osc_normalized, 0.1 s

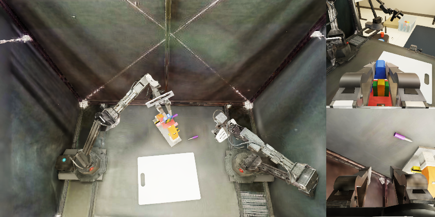R 181 -286 174, 40 41 -82, -71 70 0, 32. L 196 -7 334, -78 -46 -42, -50 87 -2, 16. Camera -210 14 1247, 44 1 -90, 1 -100 0

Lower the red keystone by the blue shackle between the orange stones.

[0.000, 0.000, 0.000, 0.000, 0.000, 0.000, -0.14, 0.042, 0.003, -0.009, -0.012, 0.020, 0.028, 1.00]
